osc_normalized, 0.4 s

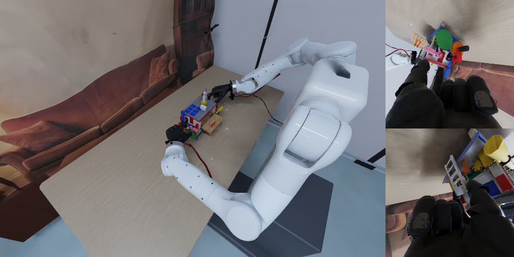R 492 -189 104, 1 87 -49, -100 3 3, 29, tips 7 -129 190, 6 -167 192, -6 -136 119, 4 -135 105, 26 -135 103. L 440 146 168, -24 -89 -39, 93 -33 17, 33, tips 13 132 193, 17 175 190, -2 143 106, 14 142 90, 40 133 86. Camera 75 610 843, 39 -54 -75, -81 -59 0

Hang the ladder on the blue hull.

[0.003, 0.006, -0.027, 0.000, 0.000, 0.000, 1.00, 0.000, 0.000, 0.000, 0.000, 0.000, 0.000, 0.000, 0.000, 0.000, 0.000, 0.000, 0.000, 0.000, 0.000, 0.000, 0.000, 0.000, 0.000, 0.000, 0.000, 0.000, 0.24, 0.000, 0.000, 0.000, 0.000, 0.000, 0.000, 0.000, 0.000, 0.000, 0.000, 0.000, 0.000, 0.000, 0.000, 0.000]
